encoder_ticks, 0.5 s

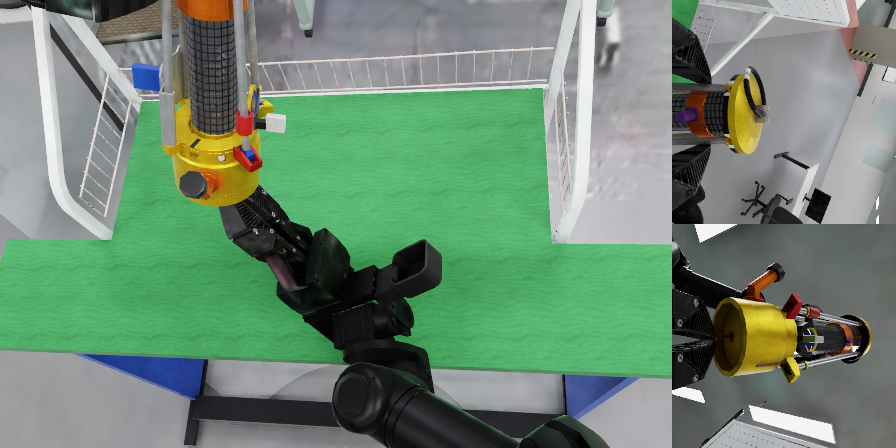R joints -25 -22 76 -79 -107 -52 69, 419 31 320, 29 50 82, 93 4 -35, 0. L joints -83 36 -44 -84 73 69 -52, 496 11 533, -2 -95 -32, -93 -10 34, 57. Camera 160 -200 874, 38 19 -91, 10 -98 -16
1767,1803,2908,1144,828,1457,2829,0,1109,2463,1550,1093,2878,2832,1459,57

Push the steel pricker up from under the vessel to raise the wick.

1775,1852,2899,1167,819,1438,2837,0,1109,2463,1550,1093,2878,2832,1459,16
